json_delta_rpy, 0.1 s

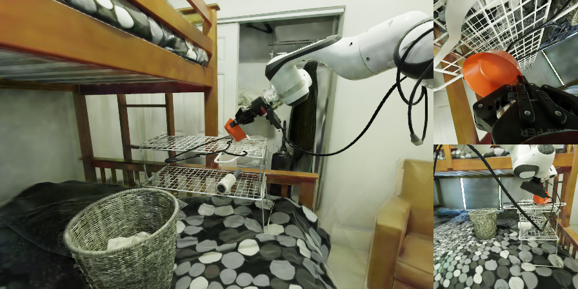R 835 -9 452, 59 58 -57, -43 82 39, 5. Camera 82 521 556, 84 -50 -21, -51 -86 0

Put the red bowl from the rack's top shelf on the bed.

{"arm": {"position": {"x": 2.7, "y": 7.5, "z": 6.1}, "rotation": {"roll": 1.0, "pitch": -1.8, "yaw": -0.9}, "grip": 0.00}}
